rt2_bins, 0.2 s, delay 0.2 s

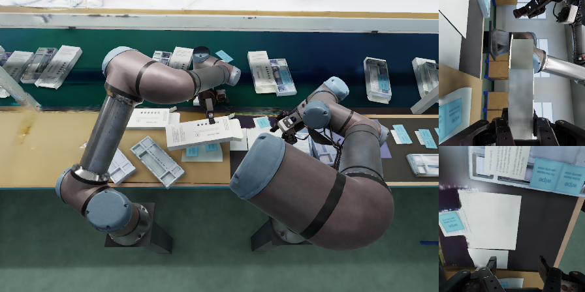R 311 -254 125, -4 43 -90, -100 -6 2, 65. L 380 0 122, -99 -17 0, 0 1 100, 33. Camera -175 -5 930, 49 -3 -87, -1 -100 2

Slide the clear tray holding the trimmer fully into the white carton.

0 104 98 116 107 126 121 66 128 128 128 128 128 128 255
